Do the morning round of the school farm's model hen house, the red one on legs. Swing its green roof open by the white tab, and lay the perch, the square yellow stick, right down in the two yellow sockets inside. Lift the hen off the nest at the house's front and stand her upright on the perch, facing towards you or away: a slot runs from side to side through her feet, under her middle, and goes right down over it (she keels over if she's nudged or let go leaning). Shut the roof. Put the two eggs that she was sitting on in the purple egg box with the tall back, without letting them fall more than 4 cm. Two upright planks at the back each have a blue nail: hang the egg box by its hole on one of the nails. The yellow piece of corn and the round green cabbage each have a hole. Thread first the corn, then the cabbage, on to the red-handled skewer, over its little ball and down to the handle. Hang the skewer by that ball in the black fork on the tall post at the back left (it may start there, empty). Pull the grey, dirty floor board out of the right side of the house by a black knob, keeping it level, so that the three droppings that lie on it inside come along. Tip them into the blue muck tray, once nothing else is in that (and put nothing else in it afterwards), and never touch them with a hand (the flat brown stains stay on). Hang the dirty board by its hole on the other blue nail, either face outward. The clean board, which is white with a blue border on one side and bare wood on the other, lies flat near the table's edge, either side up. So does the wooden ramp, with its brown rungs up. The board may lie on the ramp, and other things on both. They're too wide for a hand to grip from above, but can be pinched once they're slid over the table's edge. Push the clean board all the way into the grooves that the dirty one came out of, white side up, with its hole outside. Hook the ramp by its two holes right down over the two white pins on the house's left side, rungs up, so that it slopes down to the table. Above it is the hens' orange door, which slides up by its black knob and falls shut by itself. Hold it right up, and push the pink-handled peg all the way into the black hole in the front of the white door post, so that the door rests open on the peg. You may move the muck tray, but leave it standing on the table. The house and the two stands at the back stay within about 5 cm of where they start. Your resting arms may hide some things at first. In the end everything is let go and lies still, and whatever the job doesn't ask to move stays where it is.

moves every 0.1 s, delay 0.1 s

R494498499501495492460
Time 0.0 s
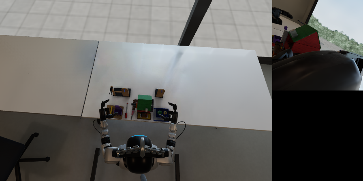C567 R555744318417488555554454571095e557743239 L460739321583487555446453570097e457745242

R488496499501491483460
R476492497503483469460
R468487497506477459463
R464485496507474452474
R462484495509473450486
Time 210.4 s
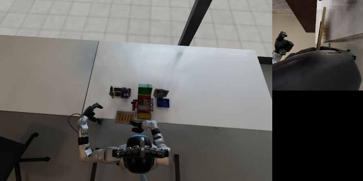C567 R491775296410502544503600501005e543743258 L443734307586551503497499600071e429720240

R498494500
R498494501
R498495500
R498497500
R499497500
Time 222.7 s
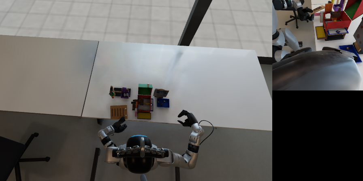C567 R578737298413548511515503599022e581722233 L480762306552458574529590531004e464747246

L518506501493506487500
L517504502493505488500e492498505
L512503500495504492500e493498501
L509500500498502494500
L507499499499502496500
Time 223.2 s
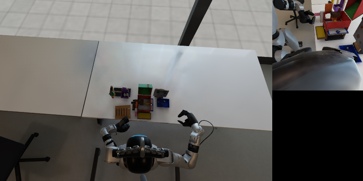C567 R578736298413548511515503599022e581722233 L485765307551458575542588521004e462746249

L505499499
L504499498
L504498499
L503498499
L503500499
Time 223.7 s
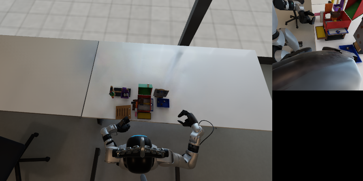C567 R578736298413548511515503599022e581722233 L486765307551458575545587519004e462746249

hold
hold
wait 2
L500500505499500501500
L499501509498500502500
L499502512497500502500
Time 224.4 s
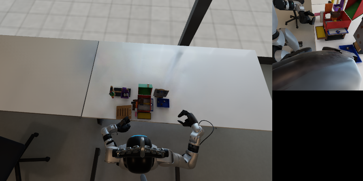C567 R578736298413548511515503599022e581722233 L487765308552458575545588518004e462746250

L498502513496500503500
L498502514495500503500e492495510
L498502515495500503500e491495511
L500503515494501504500
L503501516494501504500
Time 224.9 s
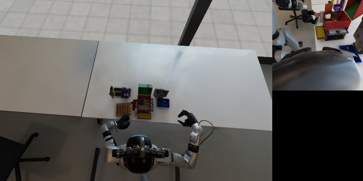C567 R578736298413548511515503599022e581722233 L486766314554465577541590512004e460744255

L500500515496500503500
L499499514497500502500
L501498512
L502498511
L505497509
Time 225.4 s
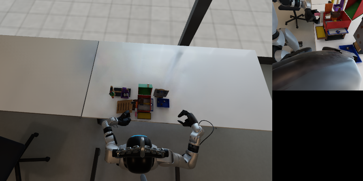C567 R578736298413548511515503599022e581722233 L488765319556470578538592507004e461742261

L508496506
L508496504
L507494504
L503496503
L500499503e507501502
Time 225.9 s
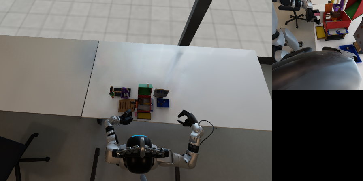C567 R578736298413548511515503599022e581722233 L491764321556471578538592506004e463742262

L499502502e504500503
L500504501
L500505500
L501505501
L503506501500500503500
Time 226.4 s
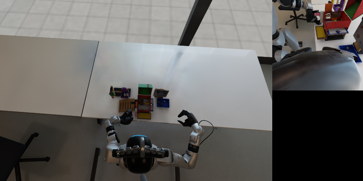C567 R578736298413548511515503599022e581722233 L492765321555471578539592507004e464742262

L503505501
L501502502
hold
hold
hold
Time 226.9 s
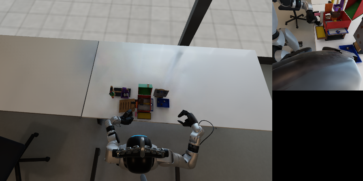C567 R578736298413548511515503599022e581722234 L492766322555471578538592507004e464742262

R493498508504495496509 L500500501500500501518
R487495516507490491509 L500500501500500501518
R475490528514483483508 L500500501500500501510
R468487536518480478506 L500499500501500500509
R460482540522478474505 L500499500501500500507
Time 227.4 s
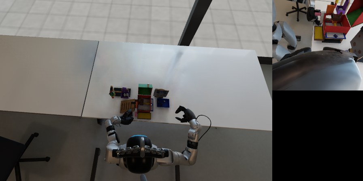C567 R572732306418557506500490599025e581721240 L492767322556472578536593507009e464742262

R456479539523477471505 L500499500501500500506
R455476537524479468505 L500499500500500500505
R453474536525479467505 L500500500500500500505
R453475535525480465505 L502499492501502499505
R453476536525481464505 L505499485502504499505
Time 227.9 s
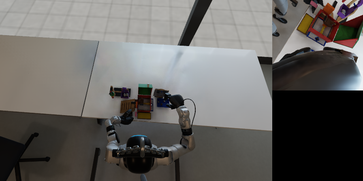C567 R553717325450586512456463582026e580715259 L492767321556472578536593507011e464743262

R453482537525481461500 L505498479504505501505
R453485538525479459500 L504497477506506503505
R459496536522479460500 L499493477514509510500
R464504534519479463500 L495490477521511516500
R473513528514481469500 L487487477531514525500e468498476
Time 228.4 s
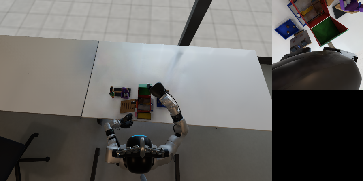C567 R532706342495592538415476547026e569705278 L493765313564467569532593516012e463745255

R478515524511483474500 L481484478537516531500e456491474
R486514518507488481500 L475481484541517535500
R489509513505491486500 L474477490542518535500
R494504507503495493500 L462475497542517538500
R495499503502497497500 L455474501541516540500
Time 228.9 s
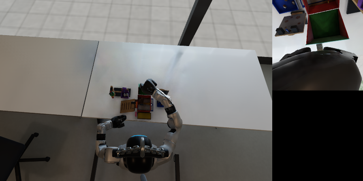C567 R524712351515586549404501527026e560700285 L481756306592475532499578563012e445739246

R496496501 L447471504539515541500
R495495501 L441469506538515542500
R495494501 L439467506535514540500
R495494501 L439466507532513538500
R496496500 L445470506525511532500
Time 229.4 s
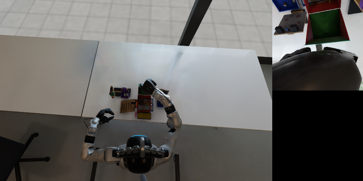C567 R524712351515585550403503525026e559699285 L460743306598521504490528595012e430723242

R497498500 L450473505520508527500
R498498500 L462479503515505520500
L469483503511503516500
L480488503507501510500
L486491502505499506500
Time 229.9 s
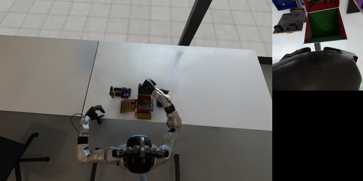C567 R523711351515585551403502524026e558699285 L446736307588548499499503600012e427715240

L490492503504498504500
L491493503503497503500
L491494502502497503500
L491494502503497503500
L493496502502498502500
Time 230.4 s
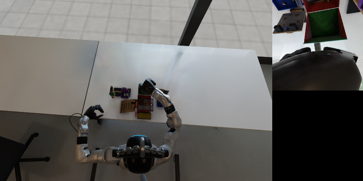C567 R523711351515585551403502524026e558699285 L445735307587550500499501600012e427715240

L496497502
L498499501
hold
hold
R501507505
R502514511
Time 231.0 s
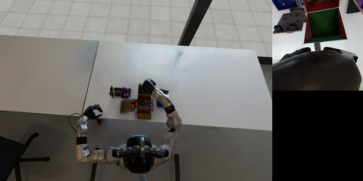C567 R523711351515585551403502524026e558699285 L443734307586551502498500600012e427715240

R503517514
R505516514
R504510509
R504505504
R502502501501500499472
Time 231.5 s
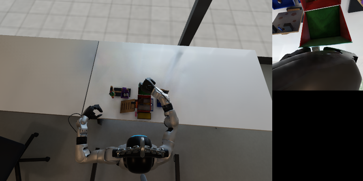C567 R523717356515585551403502525026e555699287 L443734307586551502498499600012e427715240

R500501500501499499472
R501501500501500499483
R500501500500500500490
R500501500500500500490
R501502500500500500490
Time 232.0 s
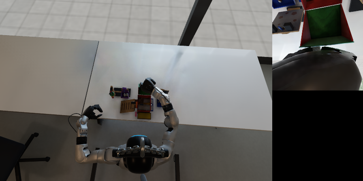C567 R524717356515584552403502525015e555699287 L443734307586551502498499600012e427715240

R500499489498500500490
R500497478496500501490
R498498465493499501490
R498500459492499501490
R498501470494499501490
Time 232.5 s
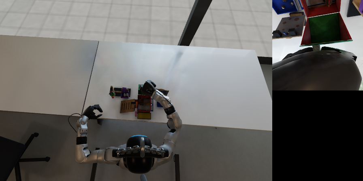C567 R523716349513586549403501524015e560702284 L443734307586551502498499600012e427715240

R498504470494499501490
R500508467493500501490
R499507473494499501490
R499511473494500501490
R500516470493500501490
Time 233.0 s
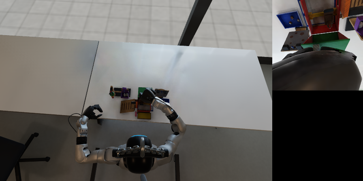C567 R523718337513590542403502524015e567706279 L443734307586551502498499600012e427715240

R500513475495500501490
R500517477494500501490
R501522476494501502490
R501518480495500501490
R501520484495500500490
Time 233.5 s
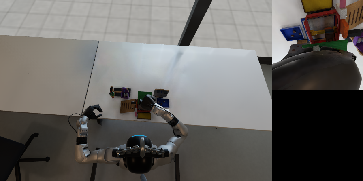C567 R522726325510594534403502523015e571712274 L443734307586551502498499600012e427715240

R501521486495501500490
R501522486495500501490
R501520489496500500490
R502519492497500500490
R502518494497501500490
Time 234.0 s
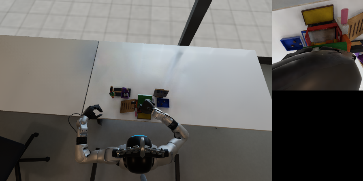C567 R522734320508596528403501523015e572716270 L443734307586551502498499600012e427715240

R502516495497501500490
R501513496497501499490
R501510497
R501510497497500500490
R501510497
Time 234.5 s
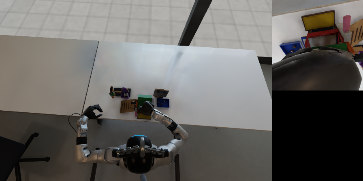C567 R522739318508597525403502524015e573719269 L443734307586551502498499600012e427715240

R501511497
R501511498498500500490
R501508498
R501505499
R501503499
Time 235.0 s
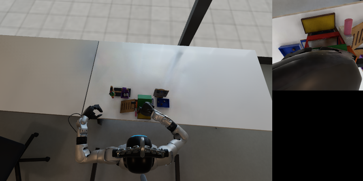C567 R522742318507597523403501523015e572720268 L443734307586551502498499600012e427715240

R501503499
R501503499
R501503499
R501502499
R501502499
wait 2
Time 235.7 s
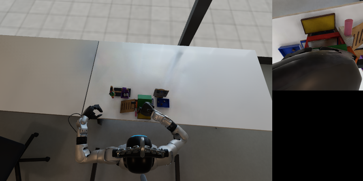C567 R522743317507597523403501523015e572720268 L443734307586551502498499600012e427715240

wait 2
R501500500499500499526
R501500500499501499526
R501500500500501499517
R499498501501500501513
R499498501501500501509
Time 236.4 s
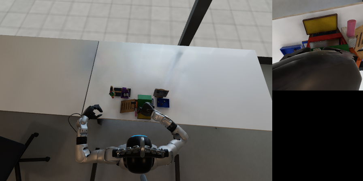C567 R522743317509597522403504524026e572720268 L443734307586551502498499600012e427715240

R498498500501499501507
R499498500501500501506
R499499500500500500505
R500499501500500500505
R501500501500500500505
